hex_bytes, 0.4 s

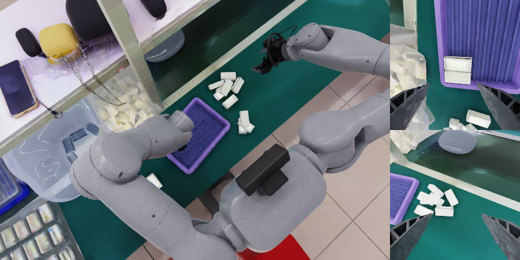R 252 898 504, -48 84 24, 46 1 89, 82. L -109 989 196, -21 98 8, 74 21 -64, 81. Camera 1089, 0 97 23, 100 0 0

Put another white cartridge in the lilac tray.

80080080080080080001A5127FD93A7B38638BF00F
